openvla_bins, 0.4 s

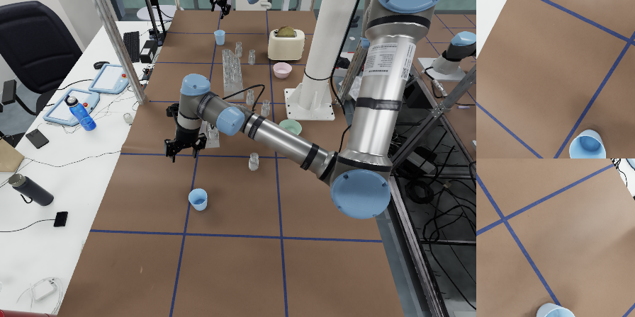R -137 -943 1598, -33 47 82, -76 -65 6, 79. L -198 -2 885, -26 65 72, 85 -21 49, 78. Camera 1000, -1 -58 -82

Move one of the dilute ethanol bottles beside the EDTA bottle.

148 167 91 171 79 72 222 139 79 165 86 165 190 208
